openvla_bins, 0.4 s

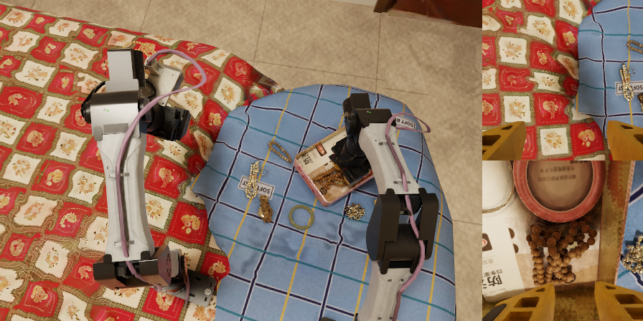R 262 29 1058, 0 44 90, 52 77 -38, 29. L -153 -88 848, 17 -7 98, 94 31 -14, 58. Camera 1070, 0 -39 -92

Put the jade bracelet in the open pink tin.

87 186 108 126 120 108 82 128 128 128 128 128 128 156
